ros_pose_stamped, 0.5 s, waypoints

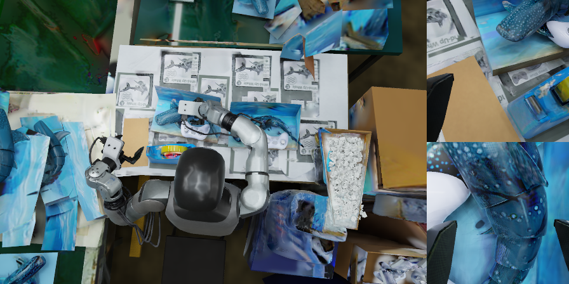R 320 90 79, 14 47 -87, 99 -3 15, 65. L 155 274 197, 74 -33 -58, -39 -92 2, 82. Camera 15 -24 1111, 19 2 -98, 11 -99 0
right_pose: {position: {x: 0.3203, y: 0.0901, z: 0.0793}, orientation: {x: -0.681, y: -0.686, z: -0.226, w: 0.120}}
right_gripper: {position: 0.0649}
left_pose: {position: {x: 0.1554, y: 0.2743, z: 0.1966}, orientation: {x: 0.873, y: -0.169, z: 0.446, w: 0.100}}
left_gripper: {position: 0.0818}

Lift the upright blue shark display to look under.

right_pose: {position: {x: 0.3352, y: 0.1026, z: 0.0464}, orientation: {x: -0.681, y: -0.686, z: -0.231, w: 0.109}}
right_gripper: {position: 0.0596}
